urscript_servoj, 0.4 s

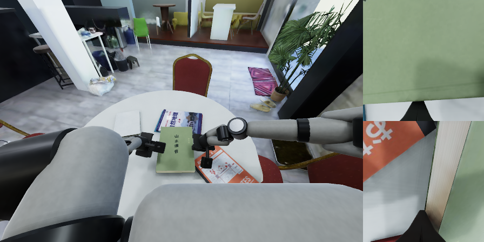R joints -49 44 -81 -108 -68 -17 -34, 403 -1 48, 23 40 -89, -11 92 38, 0. L joints -3 87 -34 -134 -16 5 -27, 404 185 52, 36 -44 -82, -85 20 -48, 0. Torso joints 580. Base. Camera 64 60 590, 69 0 -72, 0 -100 0
servoj([-0.8596, 0.7758, -1.4111, -1.8933, -1.1792, -0.2912, -0.5998]) # right
rq_move(255) # right
servoj([-0.0567, 1.5179, -0.5904, -2.3369, -0.2739, 0.0808, -0.4645]) # left
rq_move(255) # left
set_torso([0.580])
set_base([0.000, 0.000, 0.0000])

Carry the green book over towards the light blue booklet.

servoj([-0.8380, 0.6667, -1.4309, -1.8935, -1.2077, -0.2906, -0.6547]) # right
servoj([-0.1024, 1.6963, -0.7419, -2.3199, -0.2182, 0.0274, -0.2715]) # left
set_base([0.000, 0.000, 0.0016])
